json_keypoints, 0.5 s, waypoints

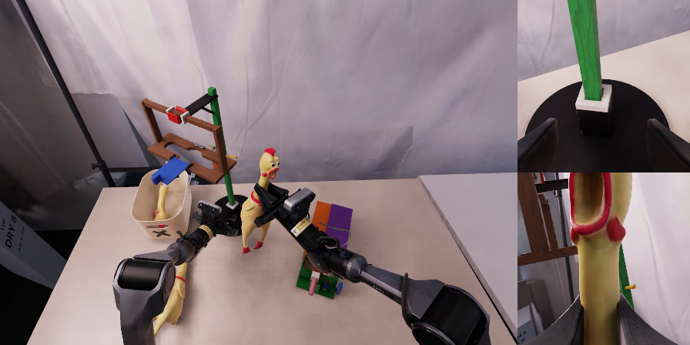R 397 36 371, 74 62 25, 67 -72 -18, 18. L 512 168 103, 82 -40 -40, -45 -89 -4, 69. Camera -63 51 894, 70 -1 -71, -3 -100 -2
{"right": {"points": [308.5, -38.8, 341.6, 384.7, 49.8, 374.9, 410.3, 22.2, 367.9]}, "left": {"points": [412.7, 215.5, 151.5, 491.4, 127.8, 101.4, 531.7, 207.3, 104.9]}}

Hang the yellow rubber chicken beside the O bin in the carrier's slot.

{"right": {"points": [308.4, -38.9, 341.5, 390.7, 43.1, 373.1, 404.1, 28.6, 369.4]}, "left": {"points": [430.2, 217.4, 135.3, 508.2, 125.7, 91.3, 550.1, 205.5, 91.5]}}
